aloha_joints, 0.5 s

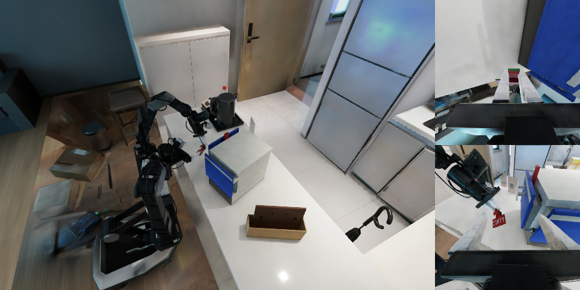R joints 67 89 -29 -51 -40 5, 247 -52 260, 88 44 -18, 44 -90 0, 101. L joints -29 115 -81 24 -25 -54, 360 76 139, 19 -60 -78, 29 -72 63, 22. Camera 87 -825 1055, 27 66 -70, 93 -38 0
[-0.502, 2.010, -1.419, 0.412, -0.439, -0.946, 0.21, 1.172, 1.560, -0.499, -0.895, -0.706, 0.082, 1.00]

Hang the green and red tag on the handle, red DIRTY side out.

[-0.466, 1.994, -1.473, 0.365, -0.521, -0.607, 0.00, 1.172, 1.560, -0.499, -0.895, -0.706, 0.082, 1.00]
